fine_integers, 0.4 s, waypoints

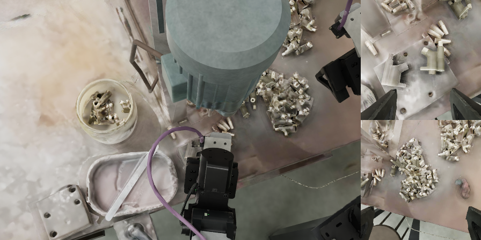R 273 -270 305, 47 2 -88, 0 -100 -2, 90. L 283 -7 95, 47 -39 -79, -64 -77 -1, 50. Camera 161 153 1026, 25 -16 -96, -55 -83 0
27336,-26975,30508,-30297,79,-7625,8960,28344,-708,9512,26173,-9518,8963,5035

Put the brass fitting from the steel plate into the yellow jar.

27336,-26974,30508,-30297,79,-7624,8960,29339,-3433,7972,24935,-10724,9231,4928
